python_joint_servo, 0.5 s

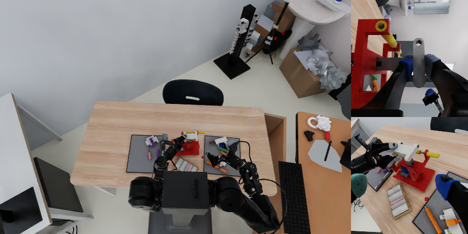R joints -31 49 16 113 65 32 -22, 245 -157 247, 64 68 -36, 58 -74 -36, 94. L joints -1 3 7 76 -86 -15 30, 338 -8 175, 76 -65 -1, 1 0 100, 14. Camera -111 17 1246, 47 2 -88, 2 -100 -2
right.servo_j([-0.548, 0.857, 0.278, 1.966, 1.143, 0.565, -0.380])
right.gripper.move(0.094)
left.servo_j([-0.013, 0.053, 0.125, 1.331, -1.507, -0.270, 0.522])
left.gripper.move(0.014)

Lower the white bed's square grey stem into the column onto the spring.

right.gripper.move(0.095)
left.servo_j([-0.018, 0.052, 0.122, 1.314, -1.508, -0.280, 0.526])
left.gripper.move(0.025)
